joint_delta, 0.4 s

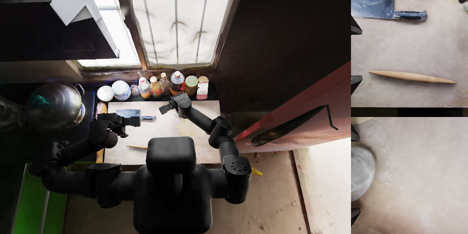R joints -44 -7 67 -59 42 22 76, 466 -30 18, 0 0 -100, 91 42 0, 86. L joints -17 74 -35 -151 -21 67 -89, 279 266 258, 0 -10 -100, -100 -1 0, 56. Camera 39 -22 1264, 29 1 -96, -2 -100 -1

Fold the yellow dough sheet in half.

R502447495355523566579495 L500500500500500500500499
